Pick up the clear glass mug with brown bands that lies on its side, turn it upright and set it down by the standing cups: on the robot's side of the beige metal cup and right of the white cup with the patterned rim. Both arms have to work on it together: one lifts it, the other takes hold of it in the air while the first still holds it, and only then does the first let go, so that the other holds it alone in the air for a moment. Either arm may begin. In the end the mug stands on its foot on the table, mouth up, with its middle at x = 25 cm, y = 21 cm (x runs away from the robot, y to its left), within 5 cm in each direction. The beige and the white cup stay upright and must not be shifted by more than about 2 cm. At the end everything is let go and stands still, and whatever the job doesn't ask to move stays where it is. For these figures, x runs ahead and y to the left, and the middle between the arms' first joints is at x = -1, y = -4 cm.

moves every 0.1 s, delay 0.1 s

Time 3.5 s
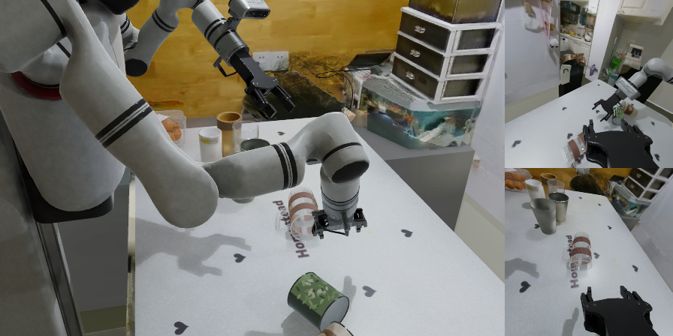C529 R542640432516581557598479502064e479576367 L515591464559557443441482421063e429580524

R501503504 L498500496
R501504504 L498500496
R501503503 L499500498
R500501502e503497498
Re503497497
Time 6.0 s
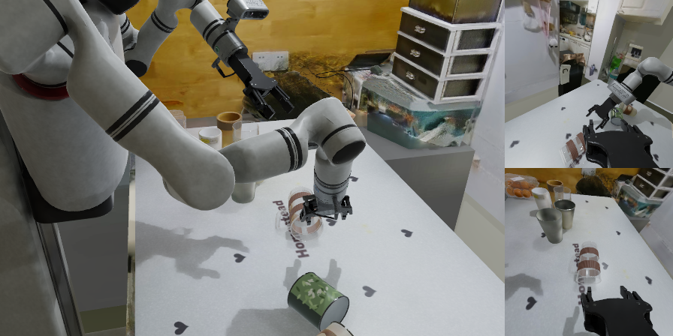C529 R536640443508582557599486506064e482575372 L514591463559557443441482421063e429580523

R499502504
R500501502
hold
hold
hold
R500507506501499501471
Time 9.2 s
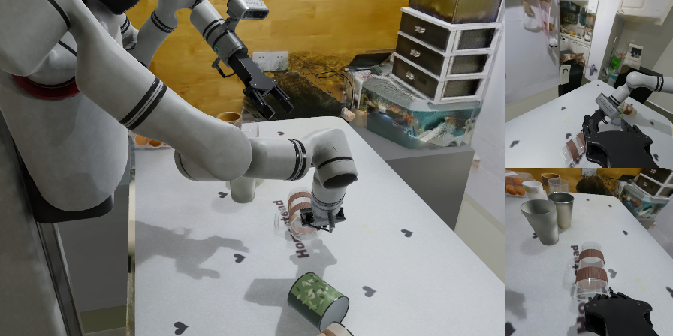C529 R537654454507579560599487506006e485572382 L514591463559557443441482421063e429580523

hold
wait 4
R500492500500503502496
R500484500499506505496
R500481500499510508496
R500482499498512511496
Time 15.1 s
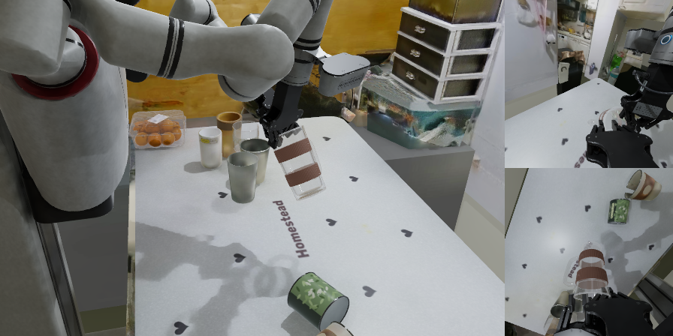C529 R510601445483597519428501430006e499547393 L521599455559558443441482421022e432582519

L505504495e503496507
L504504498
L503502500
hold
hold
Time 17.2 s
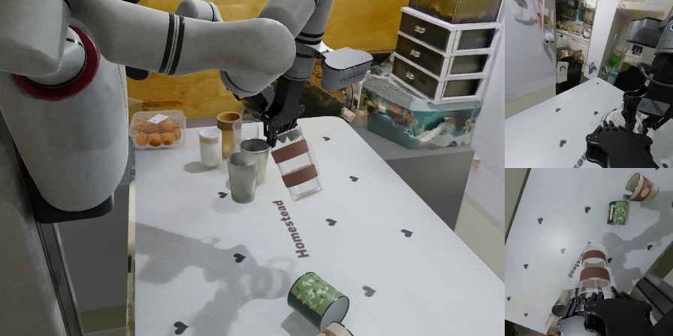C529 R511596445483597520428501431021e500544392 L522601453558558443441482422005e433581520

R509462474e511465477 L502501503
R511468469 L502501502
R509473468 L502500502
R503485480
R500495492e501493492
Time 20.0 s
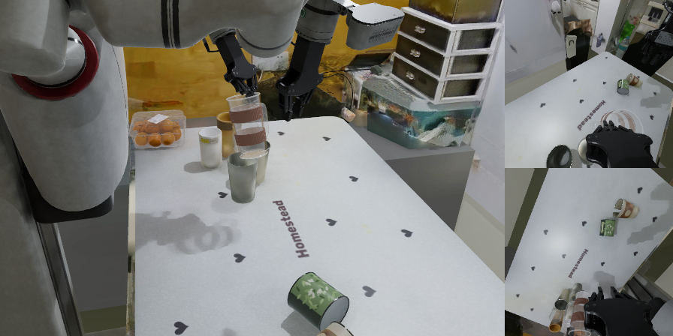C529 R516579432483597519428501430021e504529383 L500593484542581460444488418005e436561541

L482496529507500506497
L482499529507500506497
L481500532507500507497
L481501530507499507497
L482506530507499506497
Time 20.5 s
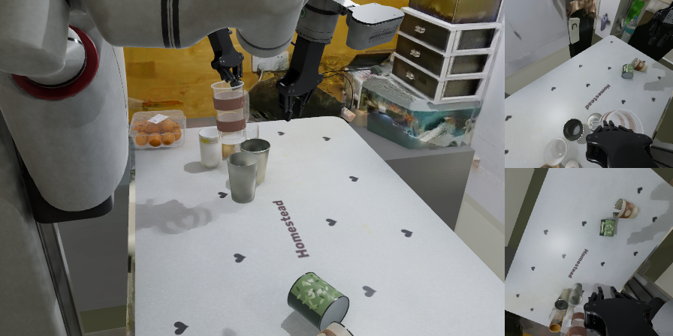C529 R516579432483597519428501430021e504529383 L491591498533589470445493417005e433552547

L481512530507500506497
L482513529506499506497
L486520523503499504497e476499506
L489529519e470509502
L490530516
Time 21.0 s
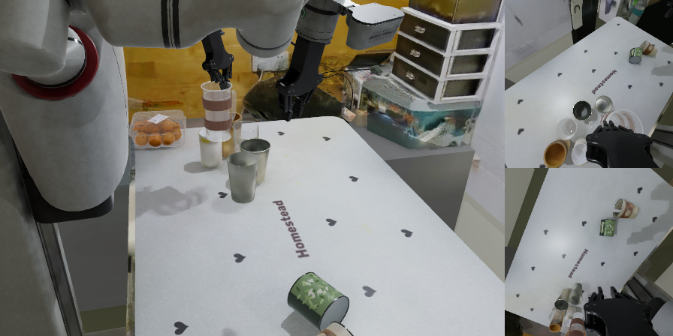C529 R516579432483597519428501430021e504529383 L485598510527594478445496417005e426551550

L492532510
L495536506
L495534505
L496533503
L497534502
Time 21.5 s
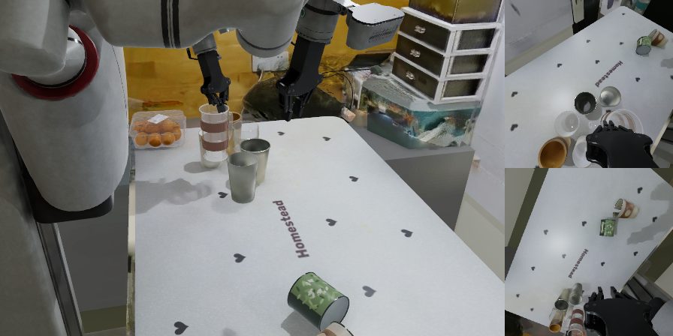C529 R516579432483597519428501430021e504529383 L483614514527594478446496416005e416559547

L496532501
L497520501
L497516500
L498517500
L496517500
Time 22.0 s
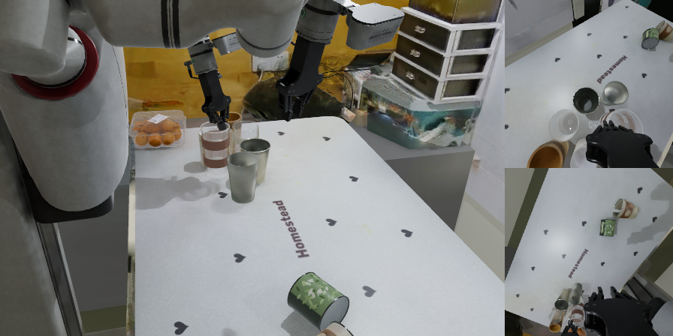C529 R516579432483597519428501430021e504529383 L482625514527594478446496416005e412565543

L497514500
L497512500
L497510500
L497509500
L498509501
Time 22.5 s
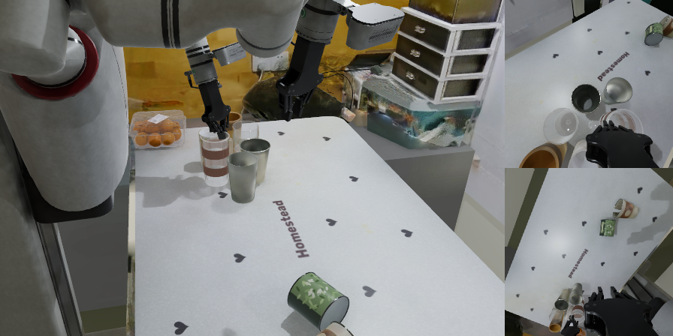C529 R516579432483597519428501430021e504529383 L482631514527594478446496416005e410567541

L497509501
L497507500
L497504499
L497502500
L497502500
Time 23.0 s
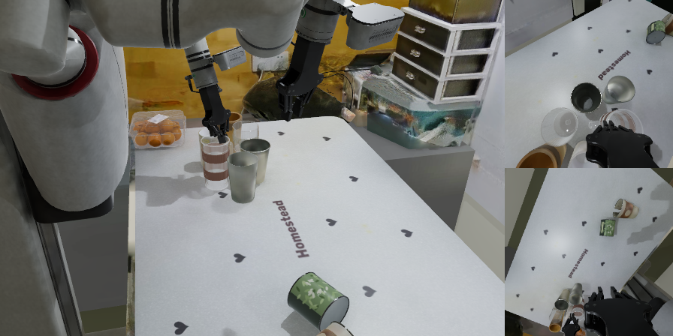C529 R516579432483597519428501430021e504529383 L482633514527594478446495416005e410568540

L497502500
L497502500
L498501500
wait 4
L500500500500500500540
L500499500500500500540
L500491500500500500540
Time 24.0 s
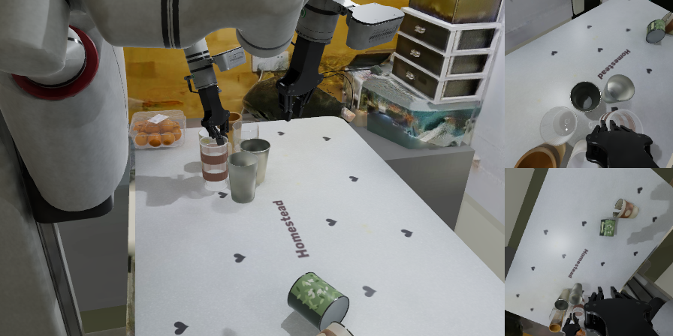C529 R516579432483597519428501430021e504529383 L482634514526594478446495416022e410568540

L500482500500500500531
L500465501501501500518
L500452501501501500509
L501449501
L500452501
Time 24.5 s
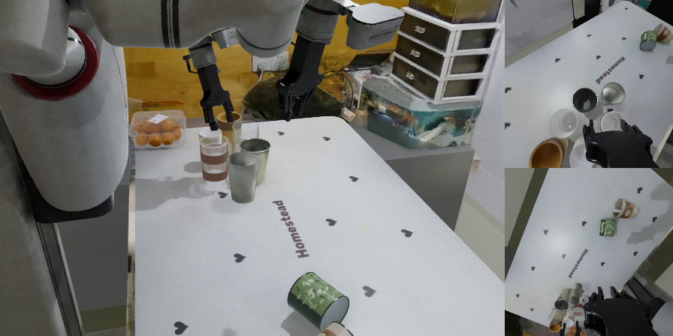C529 R516579432483597519428501430021e504529383 L482618514526594478447495416062e414562545

L499472501
L500491501
hold
hold
hold
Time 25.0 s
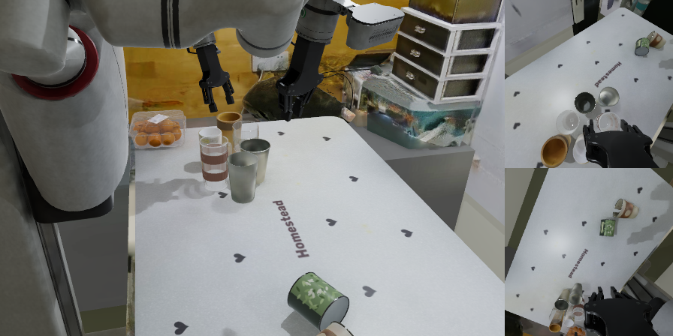C529 R516579432483597519428501430021e504529383 L482609514526594478446496416062e417557548

hold
hold
hold
hold
hold
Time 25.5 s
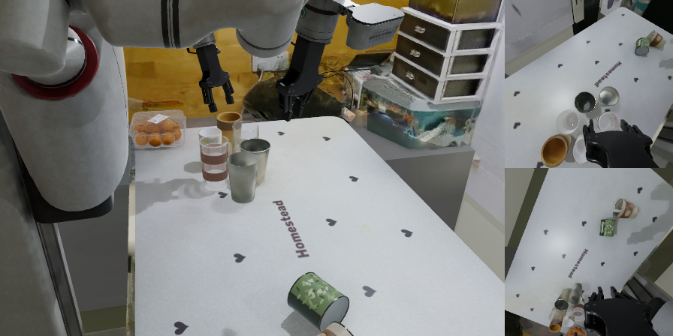C529 R516579432483597519428501430021e504529383 L482609514526594478446496416062e417557548

hold
hold
hold
hold
hold
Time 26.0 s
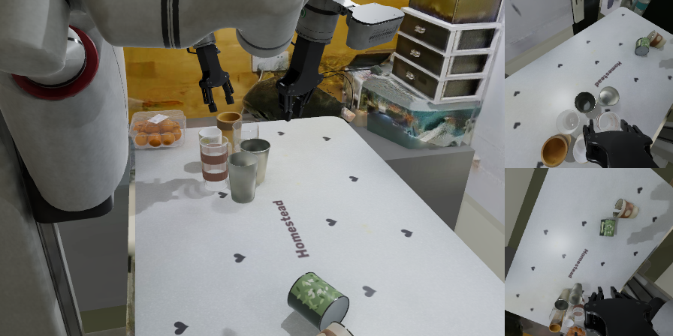C529 R516579432483597519428501430021e504529383 L482609514526594478446496416062e417557548

done
